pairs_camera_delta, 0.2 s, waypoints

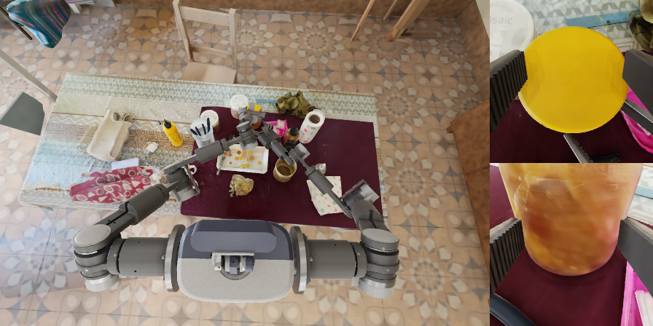R 62 -214 1365, -42 -61 67, 89 -44 15, 67. L 44 -275 1287, 15 -39 91, 98 20 -7, 68. Camera 1271, 1 -33 -94

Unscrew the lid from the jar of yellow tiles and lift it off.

R: position x=+0 y=+0 z=+0 grip=-1 | L: position x=-2 y=-1 z=+1 rotation rx=+0.1 ry=-0.1 rz=+0.3 grip=-1
